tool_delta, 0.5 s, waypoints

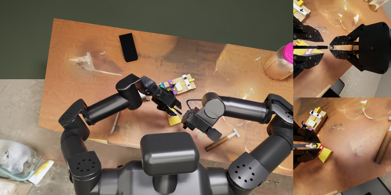R 208 1166 293, -4 95 31, -61 22 -76, 15. L 159 1151 327, 58 78 -24, -61 22 -76, 32. Camera 1315, 1 95 32, 100 -1 0

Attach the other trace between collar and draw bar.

R500500500500500500485 L500500503500500501468
